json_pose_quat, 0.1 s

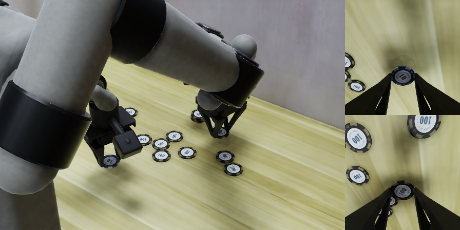R 518 -44 36, 2 2 -100, 97 -23 2, 39. L 296 81 40, 1 -1 -100, -94 35 -1, 39. Camera -343 -554 768, 66 49 -57, 60 -80 0
{"right": {"position": [0.518, -0.044, 0.036], "rotation": [0.000, -0.783, -0.622, -0.015], "gripper": 0.039}, "left": {"position": [0.296, 0.081, 0.040], "rotation": [0.002, -0.569, 0.822, -0.007], "gripper": 0.039}}

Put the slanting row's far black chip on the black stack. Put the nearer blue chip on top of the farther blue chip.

{"right": {"position": [0.519, -0.042, 0.045], "rotation": [0.001, -0.776, -0.631, -0.014], "gripper": 0.033}, "left": {"position": [0.310, 0.109, 0.049], "rotation": [0.005, -0.579, 0.815, 0.000], "gripper": 0.033}}
